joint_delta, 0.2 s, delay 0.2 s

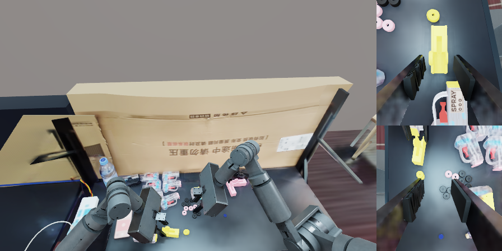R joints 133 -91 -108 -81 29 112 -47, 433 -35 122, -2 42 -91, 100 6 0, 35. L joints 68 96 -55 -97 -21 105 34, 376 94 45, -4 -44 -90, -100 9 0, 36. Torso joints 34. Base. Camera 57 1 806, 80 0 -61, 0 -100 1

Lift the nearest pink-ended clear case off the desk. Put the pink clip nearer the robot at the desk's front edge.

R500500500500500500500499 L487508498483496531488500
